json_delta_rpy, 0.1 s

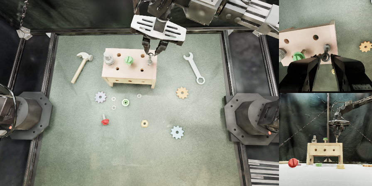R 198 -61 200, -8 15 -99, -22 -97 -12, 18. L 0 335 260, -1 -20 -98, 100 -1 -1, 49. Camera -58 -45 645, 25 5 -97, 2 -100 -5

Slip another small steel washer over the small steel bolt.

{"right": {"position": {"x": -0.8, "y": 0.5, "z": 0.0}, "rotation": {"roll": 0.1, "pitch": -0.1, "yaw": 0.1}, "grip": 0.05}, "left": {"grip": 0.85}}
